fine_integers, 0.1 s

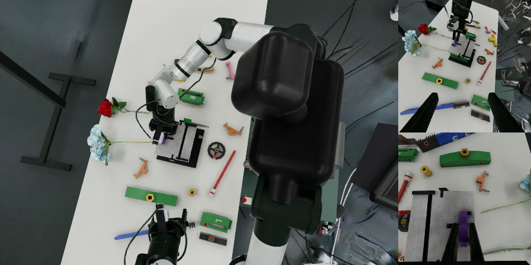R 397 31 146, -1 50 -86, 100 -1 -1, 15. L 274 329 321, 10 -66 -75, -94 -30 14, 88. Camera 198 234 1250, 5 -22 -97, -98 -22 0
39698,3093,14604,-19315,-19102,-5112,1510,27351,32894,32136,20821,-14412,6569,8780

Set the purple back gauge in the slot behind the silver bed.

39738,3084,14609,-19317,-19092,-5112,2548,27351,32894,32136,20821,-14412,6569,8780
